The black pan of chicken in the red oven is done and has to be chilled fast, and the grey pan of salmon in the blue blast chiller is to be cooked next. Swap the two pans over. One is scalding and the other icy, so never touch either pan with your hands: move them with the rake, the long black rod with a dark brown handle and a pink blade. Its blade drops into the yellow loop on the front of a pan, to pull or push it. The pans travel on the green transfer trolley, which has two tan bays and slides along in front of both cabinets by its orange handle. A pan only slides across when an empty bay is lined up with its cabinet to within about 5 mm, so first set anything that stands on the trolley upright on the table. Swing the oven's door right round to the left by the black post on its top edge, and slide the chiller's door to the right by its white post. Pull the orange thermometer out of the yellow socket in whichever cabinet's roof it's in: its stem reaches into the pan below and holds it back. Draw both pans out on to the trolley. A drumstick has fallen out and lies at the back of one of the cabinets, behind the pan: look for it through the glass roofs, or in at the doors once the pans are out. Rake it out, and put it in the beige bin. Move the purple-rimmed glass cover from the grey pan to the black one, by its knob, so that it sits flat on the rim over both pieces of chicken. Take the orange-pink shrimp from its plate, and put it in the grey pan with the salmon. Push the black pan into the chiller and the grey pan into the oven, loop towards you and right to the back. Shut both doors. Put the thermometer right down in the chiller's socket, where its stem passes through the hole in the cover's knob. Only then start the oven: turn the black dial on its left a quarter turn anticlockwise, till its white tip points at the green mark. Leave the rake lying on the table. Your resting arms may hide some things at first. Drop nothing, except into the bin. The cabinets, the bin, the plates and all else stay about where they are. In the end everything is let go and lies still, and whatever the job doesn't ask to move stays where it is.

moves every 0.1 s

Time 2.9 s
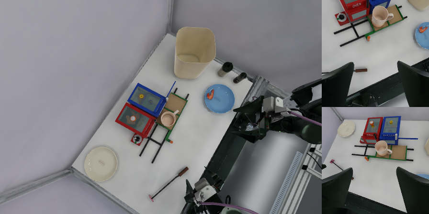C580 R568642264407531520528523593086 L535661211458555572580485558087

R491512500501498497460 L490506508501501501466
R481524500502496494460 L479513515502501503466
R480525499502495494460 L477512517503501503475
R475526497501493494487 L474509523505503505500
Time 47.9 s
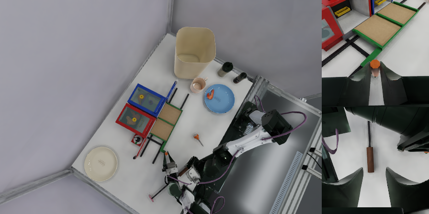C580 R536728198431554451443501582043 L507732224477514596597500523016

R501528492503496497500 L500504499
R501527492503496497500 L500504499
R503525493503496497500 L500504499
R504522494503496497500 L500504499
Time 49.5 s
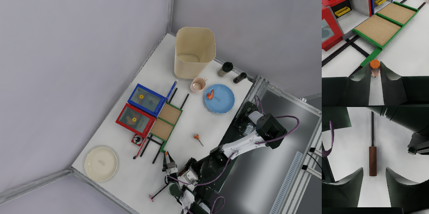C580 R535734195434556450440500580043 L507732224477514596597500523016

R501502502 L500504499
R501501502 L500504499
L500504499
L500504499
R496508496 L500504499
R492513491 L500504499
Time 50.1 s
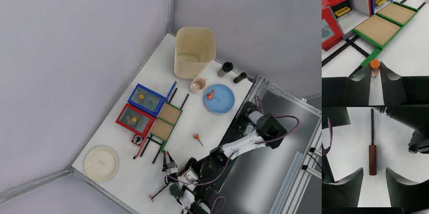C580 R536736196435558451440500580043 L507732224477514596597500523016

R491514489 L500504499
R487511486 L500504499
R484501484497500503500 L500504499
R482494483495500505500 L500504499
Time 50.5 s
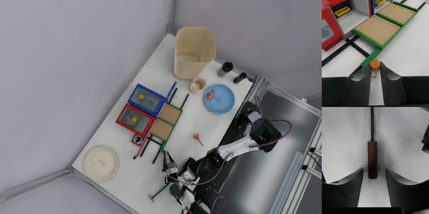C580 R535743195437561452440500580043 L507732224477514596597500523016

R483493484495500505500 L500504499
R485495486496500504500 L500504499
R485495486496500504500 L500504499
R485495486496500504500 L500504499
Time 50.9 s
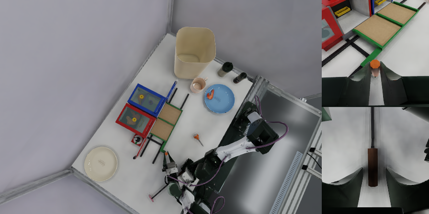C580 R533744193436560452440500580043 L507732224477514596597500523016

R486497487497500504500 L500504499
R488497489497500503500 L500504499
R491497491498500502500 L500504499
R493497493 L500504499
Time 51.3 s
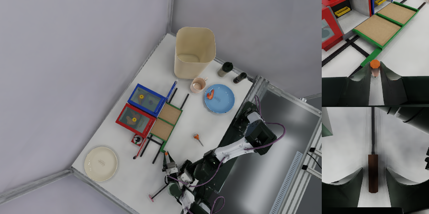C580 R531744191436558451439500580043 L507732224477514596597500523016

R494497494 L500504499
R494497494 L500504499
R495497494 L500504499
R495497495 L500504499
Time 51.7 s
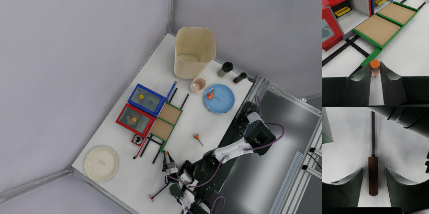C580 R530744190435558451439500580043 L507732224477514596597500523016

R497498497 L500504499
R499498498 L500504499
R499498499 L500504499
R499498499 L500504499
R499498499 L500504499
R499498499 L500504499
R499498499 L500504499
R499498499 L500504499
R500498499 L500504499
L500504499
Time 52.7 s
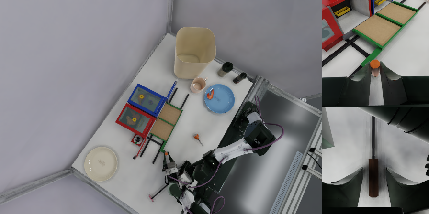C580 R529744190435558450439500580043 L507732224477514596597500523016

R500499499499500501460 L500504499
R500499500499500501460 L500504499
R500499500499500501468 L500504499
R500500501500500500483 L500504499
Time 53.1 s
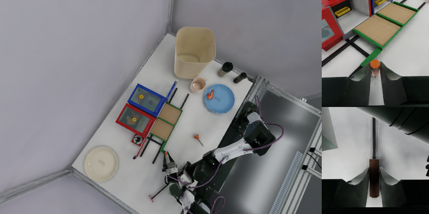C580 R529743189435557450439500579018 L507732224477514596597500523016

R500500501500501500483 L500504499
R500500501500501500483 L500504499
R508492508 L500504499
R516485515501500499490 L500504499
R526483524502499498490 L500504499
R534480531503498497490 L500504499
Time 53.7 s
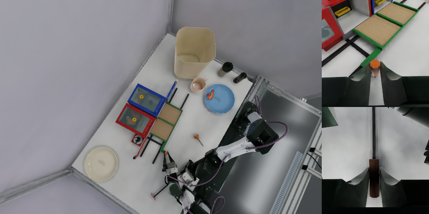C580 R534743193436558450439500579018 L507732224477514596597500523016

R535480531502497497490 L500504499
R535481532502496498490 L500504499
R534482532502496498490 L500504499
R535484532503495498490 L500504499
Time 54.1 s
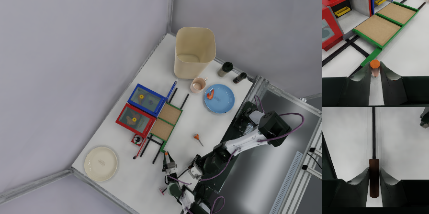C580 R545739201439561449437501577018 L507732224477514596597500523016

R534485534503495498490 L500504499
R533486537502495499490 L500504499
R533489540503496498490 L500504499
R524492531502497498490 L500504499
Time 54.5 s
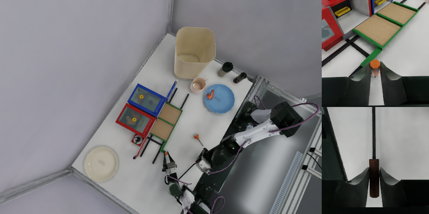C580 R555737209442563448434501575018 L507732224477514596597500523016

R524492529502496498490 L500504499
R526494530502496498490 L500504499
R534496538503496497490 L500504499
R526495531503497498490 L500504499
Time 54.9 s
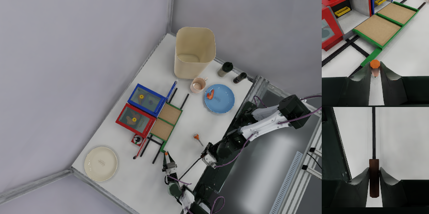C580 R563734219444564447432501573018 L507732224477514596597500523016

R525495531502497498490 L500504499
R526497533503498498490 L500504499
R533501541503498497490 L500504499
R527500533503499497490 L500504499
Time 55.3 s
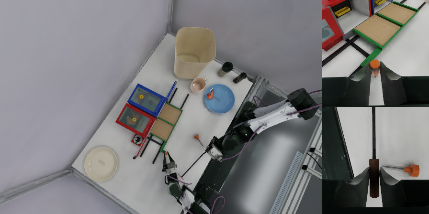C580 R570732227444564447431500572018 L507732224477514596597500523016

R526499533502499497490 L500504499
R527502534502500497490 L500504499
R533505542503500496490 L500504499
R528505534503500496490 L500504499
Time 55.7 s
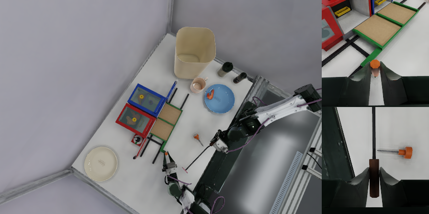C580 R575730235443563448432500573018 L507732224477514596597500523016

R528503532503502496490 L500504499
R531505533503504495490 L500504499
R537507539503507494490 L500504499
R534503534502513494490 L500504499
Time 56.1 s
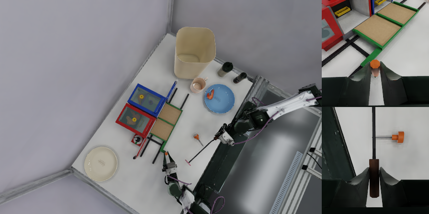C580 R582727246438561451437498577018 L507732224477514596597500523016

R530503526502518493490 L500504499
R524506519502523491490 L500504499
R520507516502528490490 L500504499
R513504516502531492490 L500504499
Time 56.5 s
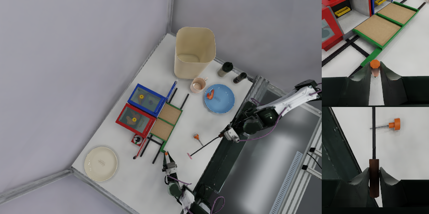C580 R589726248434563460449501586018 L507732224477514596597500523016

R506498516502535494490 L500504499
R497490516501536498490 L500504499
R491485515501538500490 L500504499
R487488515501538500490 L500504499
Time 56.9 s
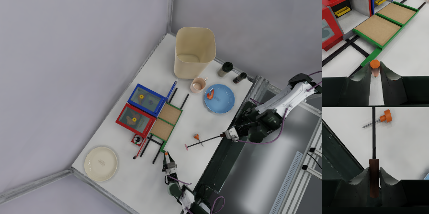C580 R590724248428566478473502596018 L507732224477514596597500523016

R485488515502538500490 L500504499
R481487515502537501490 L500504499
R479485515502536502490 L500504499
R476484515502535503490 L500504499
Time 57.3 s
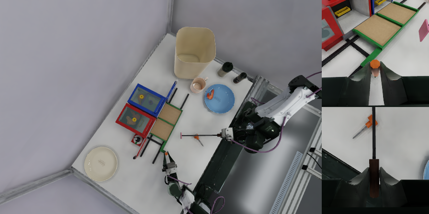C580 R585723249427568501503502600018 L507732224477514596597500523016

R475483515502534503490 L500504499
R472484516503534503490 L500504499
R470485518504534502490 L500504499
R470493524505529502490 L500504499
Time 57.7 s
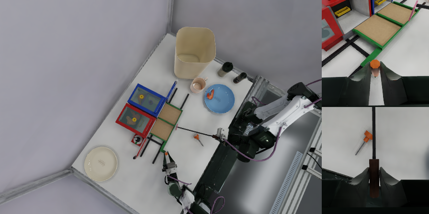C580 R576719247429568518529504596018 L507732224477514596597500523016

R475500527505522502490 L500504499
R482505528506516501490 L500504499
R485503524506512502490 L500504499
R486503520505508502490 L500504499
